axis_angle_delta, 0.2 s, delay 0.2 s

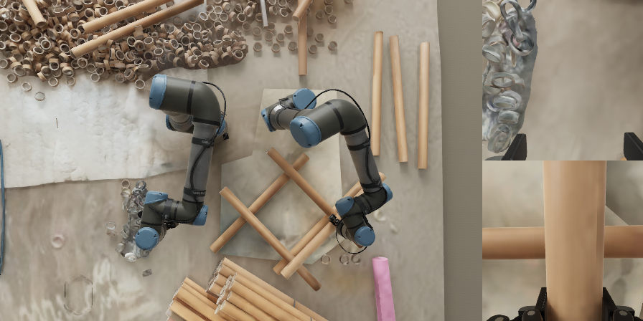R -598 -222 150, 1 1 -100, -87 -49 -1, 46. L -376 537 266, 0 0 -100, 4 -100 0, 87. Camera -211 247 1663, 1 -7 -100, -25 -96 7

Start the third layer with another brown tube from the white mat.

right position: -2.8 3.8 -2.8; rotation: 0.47 0.87 0.15 0.2; gripper: 0.7
left position: 1.0 2.4 -0.3; rotation: -0.29 0.90 -0.32 0.2; gripper: 8.8
